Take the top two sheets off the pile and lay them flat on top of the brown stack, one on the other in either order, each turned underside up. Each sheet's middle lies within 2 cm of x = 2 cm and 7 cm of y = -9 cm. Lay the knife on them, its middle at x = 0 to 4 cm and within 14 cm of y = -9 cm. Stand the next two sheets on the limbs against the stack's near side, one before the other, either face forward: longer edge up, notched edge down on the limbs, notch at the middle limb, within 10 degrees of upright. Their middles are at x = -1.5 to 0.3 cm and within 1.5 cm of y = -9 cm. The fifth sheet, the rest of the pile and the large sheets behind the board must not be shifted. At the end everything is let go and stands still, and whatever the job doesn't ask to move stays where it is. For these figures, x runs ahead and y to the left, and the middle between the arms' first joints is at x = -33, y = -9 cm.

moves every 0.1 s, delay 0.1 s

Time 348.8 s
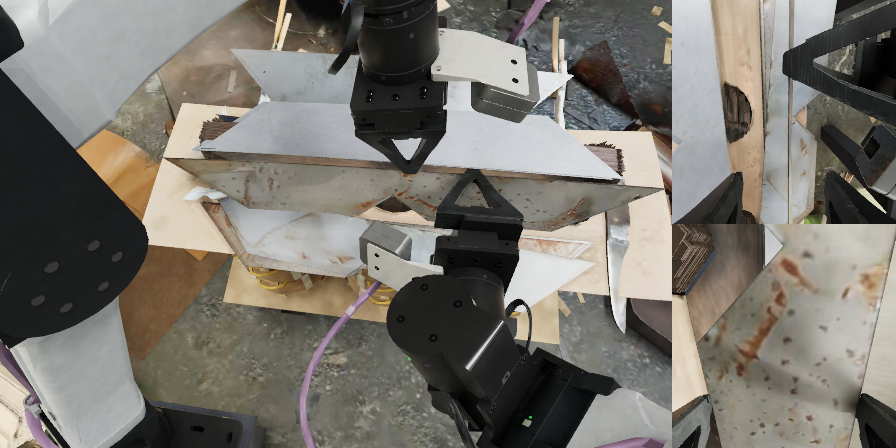C566 R528605304514528595500404528075 L514591310514597480486482403041

L502510497497499501500
L503514495495499501500
R499498501 L504515494495499501500
L503515491494499501500
L503513491494499500500
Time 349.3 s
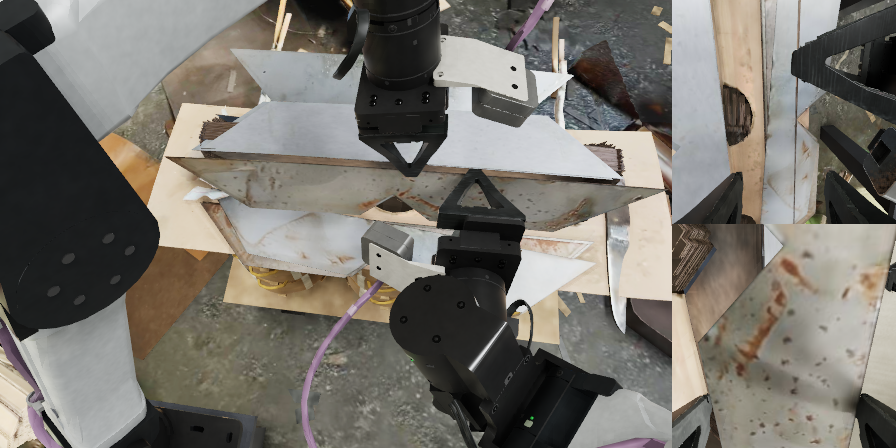C566 R529605304514527595501404528075 L515594310513597479486481403041

L504512490494499500500
L505511490494499500500
L505512489494500500500
L504511489494499500500
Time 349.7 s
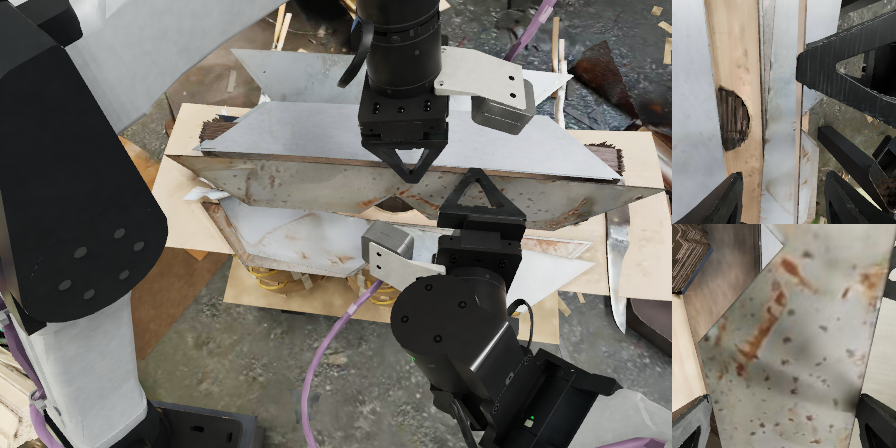C566 R529605304514527595501404527075 L515596310513596477486479403041

L503508490494499500500
L502506491495499500500
L502504491495499500500
L502503491496499499500
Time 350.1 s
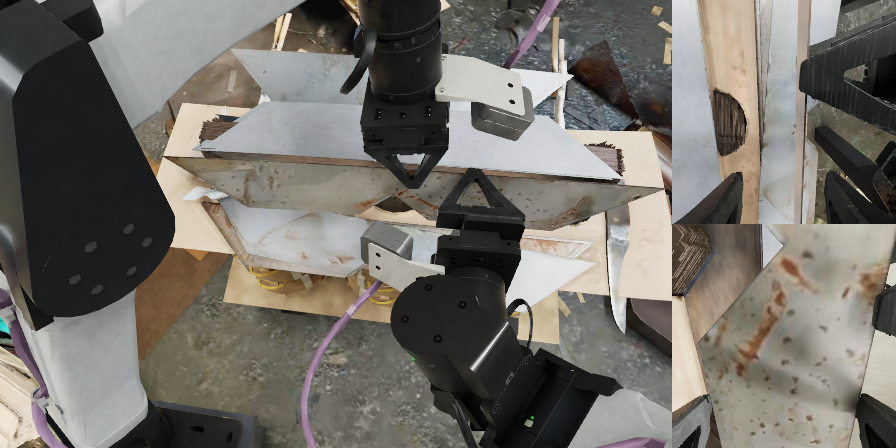C566 R529605304513527595501404528075 L515598309513596475486477404041

L502503491496499499500
L502503491496499500500
L501502491496499500500
L501502491496499500500
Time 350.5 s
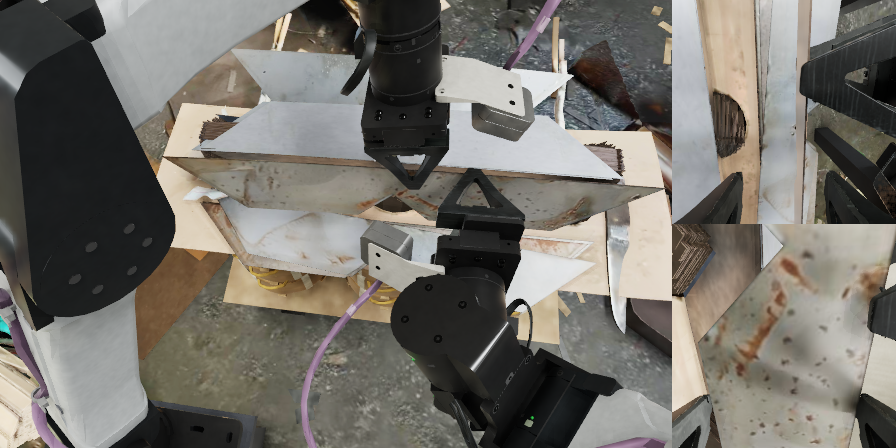C566 R529605304513527595501404528075 L516598309513596475486477404041

L501502491496499500500
L501502491496499500500
L501502491496499500500
L501502492497499500500
L501501494
L501499496
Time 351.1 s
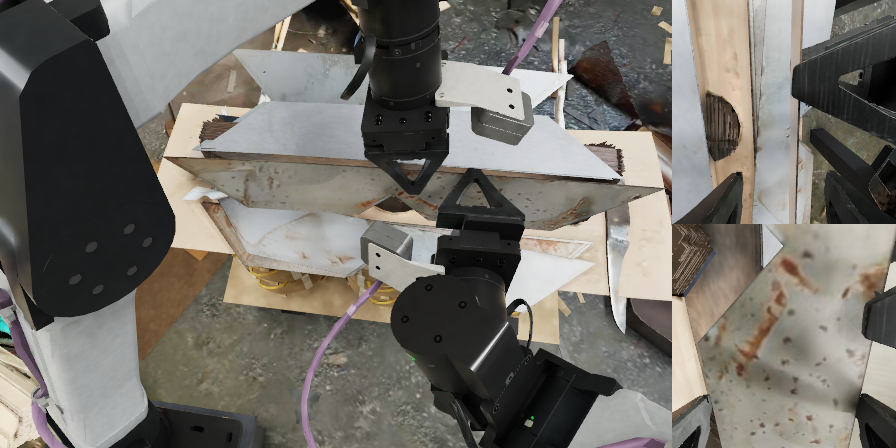C566 R529605304513527595501404528075 L516599308513595473487474404041

L501498498
L501498498
L501498498
L501498498
L501498498
L501499498
L500498498
hold
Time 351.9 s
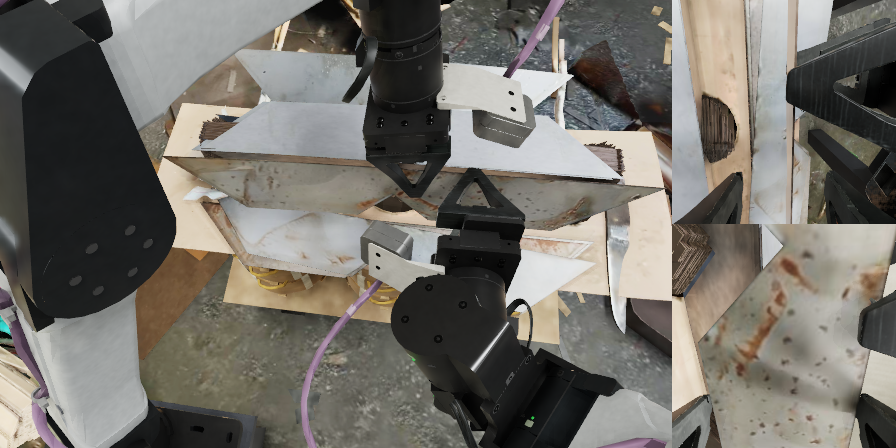C566 R529605304513527595501404528075 L516599307513595472487474404041

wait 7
L500497500
L500497499
L500497499500500500493
L500497499500500500493
L500497499500500500486
L500497499500500500486
